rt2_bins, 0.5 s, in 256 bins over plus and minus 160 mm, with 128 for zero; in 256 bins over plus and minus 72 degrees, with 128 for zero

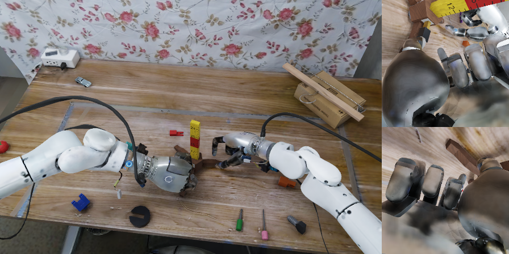R 535 -87 55, -15 68 -72, -98 -20 2, 30, tips 30 -139 245, 30 -178 244, 29 -143 144, 51 -138 138, 63 -148 117. L 453 6 97, 65 -32 -69, -33 -93 13, 31, tips -44 149 230, -42 189 229, -14 157 133, 6 159 130, 23 168 117. Camera 36 -36 891, 60 4 -80, 6 -100 0

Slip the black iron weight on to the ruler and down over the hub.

0 127 128 128 128 128 128 169 128 128 128 128 128 128 128 128 128 128 128 128 128 128 128 128 128 128 128 128 128 164 128 128 128 128 128 128 128 128 128 128 128 128 128 128 128
